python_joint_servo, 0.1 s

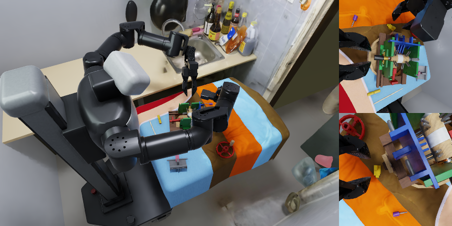R joints -94 -9 115 -53 -15 -4 69, 559 -45 96, -1 2 -100, 70 71 1, 46. L joints 97 127 95 -95 28 20 -74, 457 134 188, -19 -50 -84, -95 31 3, 26. Camera 32 -555 1146, 23 53 -82, 92 -40 0
right.servo_j([-1.635, -0.158, 2.012, -0.924, -0.268, -0.074, 1.205])
right.gripper.move(0.046)
left.servo_j([1.691, 2.217, 1.651, -1.655, 0.494, 0.354, -1.294])
left.gripper.move(0.026)

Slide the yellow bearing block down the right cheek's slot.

right.servo_j([-1.581, -0.118, 2.026, -0.837, -0.251, -0.110, 1.184])
right.gripper.move(0.038)
